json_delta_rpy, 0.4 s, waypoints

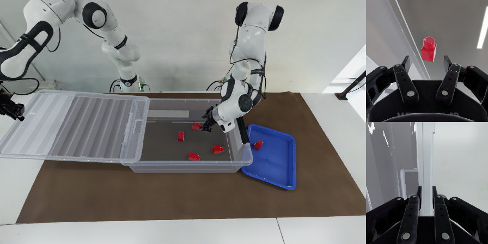R 535 -786 218, 1 -3 -100, -4 -100 3, 21. L 469 85 78, -35 -36 -87, 93 -26 -27, 64. Camera 1050 -68 864, -60 4 -80, 3 100 3

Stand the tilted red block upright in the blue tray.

{"right": {"position": {"x": 0.2, "y": 0.0, "z": -0.2}, "rotation": {"roll": 0.0, "pitch": 0.0, "yaw": -0.1}, "grip": 0.00}, "left": {"position": {"x": -17.6, "y": -27.2, "z": -47.1}, "rotation": {"roll": 1.0, "pitch": 0.3, "yaw": 1.2}}}
